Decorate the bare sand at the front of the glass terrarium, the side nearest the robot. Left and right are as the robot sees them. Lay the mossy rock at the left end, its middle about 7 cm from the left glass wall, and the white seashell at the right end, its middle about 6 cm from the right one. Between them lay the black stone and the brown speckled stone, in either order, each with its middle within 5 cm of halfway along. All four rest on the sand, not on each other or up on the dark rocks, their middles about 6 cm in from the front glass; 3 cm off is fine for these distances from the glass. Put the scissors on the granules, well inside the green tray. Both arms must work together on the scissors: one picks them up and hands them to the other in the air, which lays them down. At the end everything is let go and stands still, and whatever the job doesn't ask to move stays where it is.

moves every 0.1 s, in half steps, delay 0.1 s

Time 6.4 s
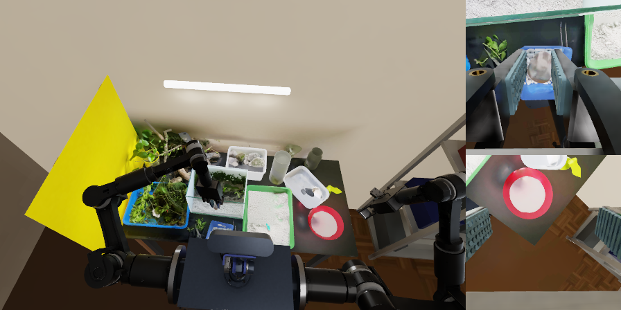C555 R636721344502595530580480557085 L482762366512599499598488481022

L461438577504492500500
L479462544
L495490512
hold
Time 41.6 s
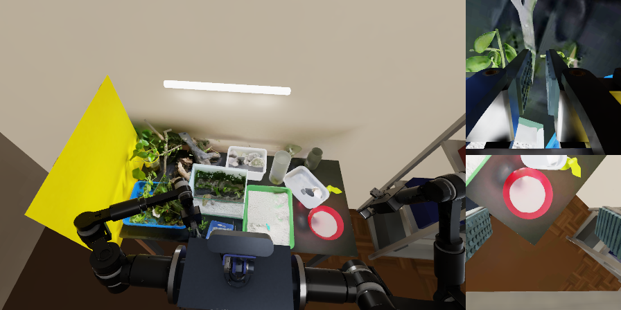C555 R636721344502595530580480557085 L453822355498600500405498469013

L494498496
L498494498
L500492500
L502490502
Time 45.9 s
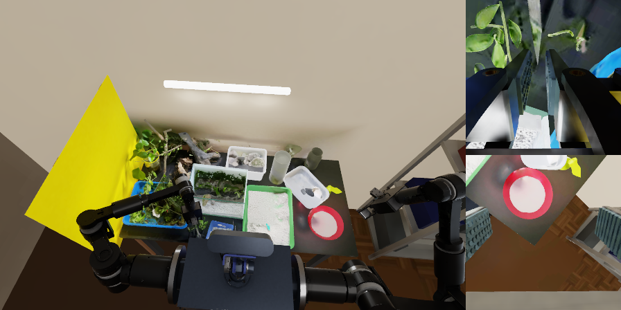C555 R636721344502595530580480557085 L453822360498600500405498469013

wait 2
L500502500
L500504500
L500504500
L500506500
L500506500
hold
L500500500
hold
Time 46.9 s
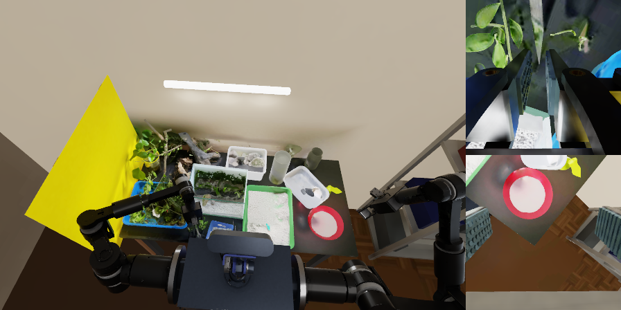C555 R636721344502595530580480557085 L454822360498600500405498469013

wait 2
L496500498500500500513
L494502498500500500513
L492502499500500500510
L492500497
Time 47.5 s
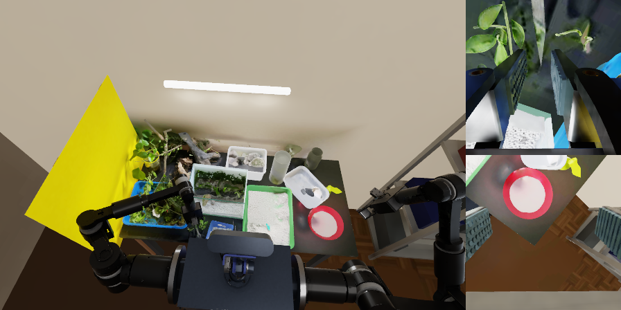C555 R636721344502595530580480557085 L454822360499600500405499469023

L494500498
hold
L498494500
L498490500
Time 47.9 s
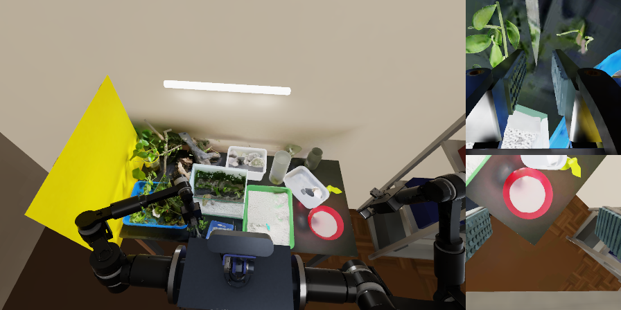C555 R636721344502595530580480557085 L453822360499600500405499469024

L500488498
L502488496
L504492494
L506498494500498500500
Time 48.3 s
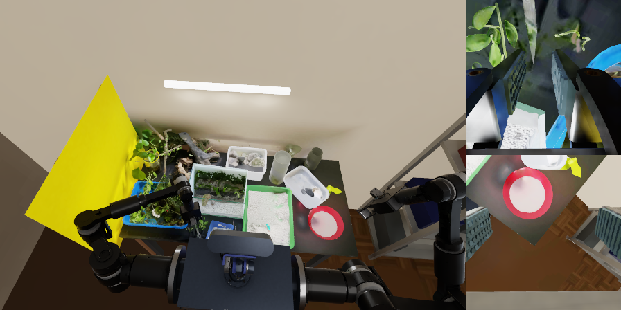C555 R636721344502595530580480557085 L452821359498600500405498469024

L506500494
L506500496500498500500
L506498496
L504498496500498500500
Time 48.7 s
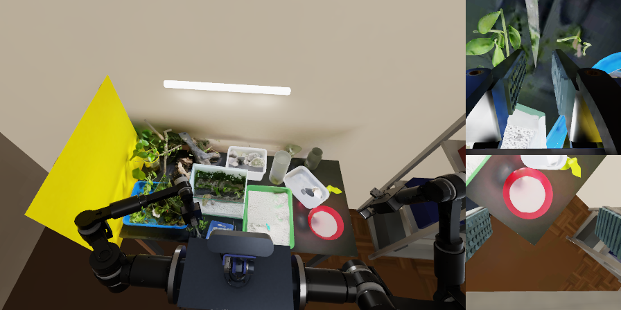C555 R636721344502595530580480557085 L453820358498600500406498467024

L502500496
L504502496
L504500496
L502500496
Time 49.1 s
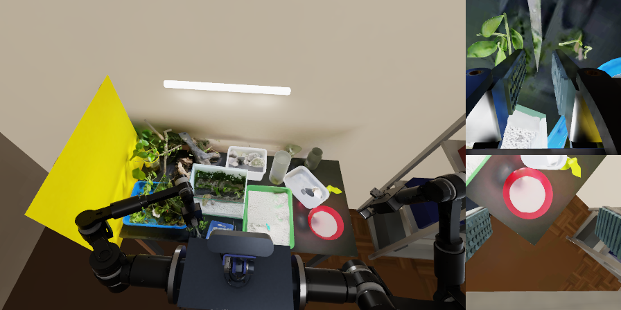C555 R636721344502595530580480557085 L454820358498600500406498467024

L502502496
L504502496
L504500496
L502500496
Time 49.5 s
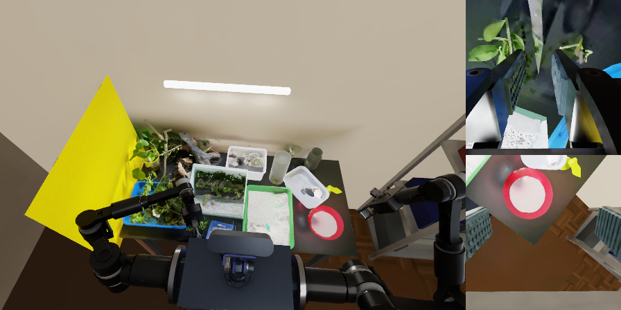C555 R636721344502595530580480557085 L455820357498600500406498467024

L502500496
L504502496
hold
hold
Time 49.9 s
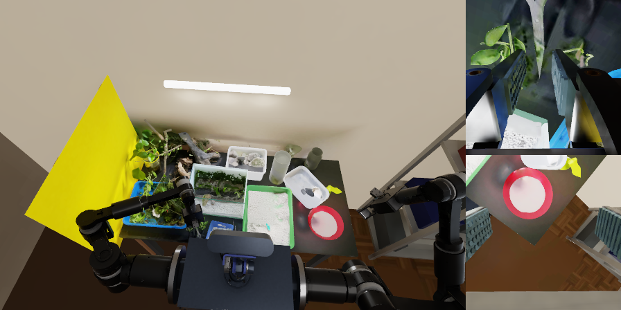C555 R636721344502595530580480557085 L455821356498600500406498467024

hold
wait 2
L500500498500498500490
L498502498500500500490
L498504498500500500492
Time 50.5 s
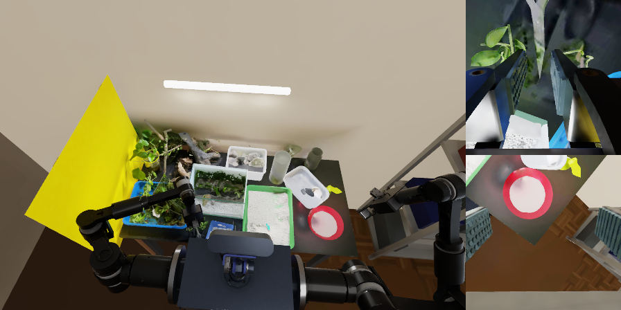C555 R636721344502595530580480557085 L455821356498600500406498466017

L498504496
L498504496
hold
hold
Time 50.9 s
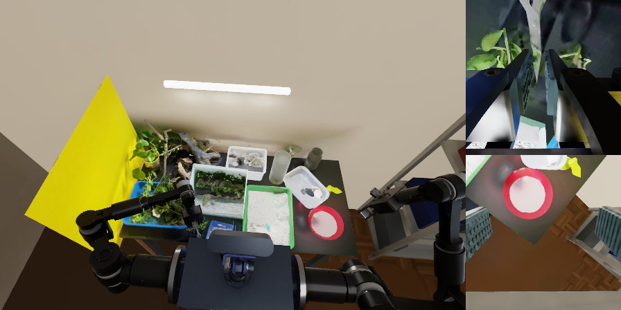C555 R636721344502595530580480557085 L455822355498600500406498466012

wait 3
L500504500
L500506500
L500504500
L500504500
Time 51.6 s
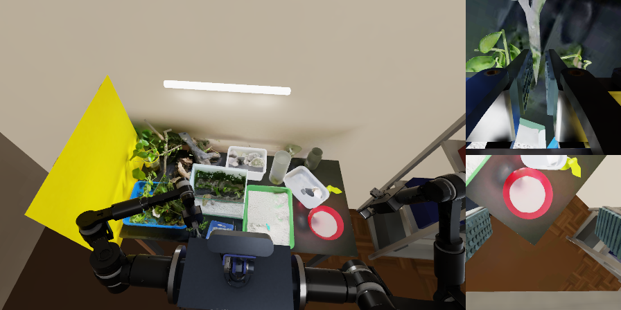C555 R636721344502595530580480557085 L455822355498600500406498466012

hold
hold
hold
hold
